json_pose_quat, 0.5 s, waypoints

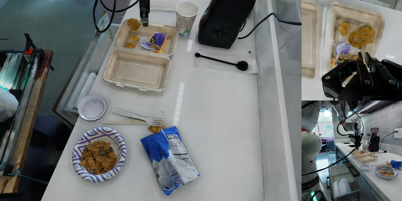R 595 265 85, 1 4 -100, 9 100 4, 10. Camera 587 -308 539, 2 45 -89, 100 -5 -1
{"arm": {"position": [0.595, 0.265, 0.085], "rotation": [0.002, 0.043, 0.999, 0.022], "gripper": 0.010}}

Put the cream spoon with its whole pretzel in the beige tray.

{"arm": {"position": [0.598, 0.264, 0.092], "rotation": [0.000, 0.052, 0.999, 0.000], "gripper": 0.000}}
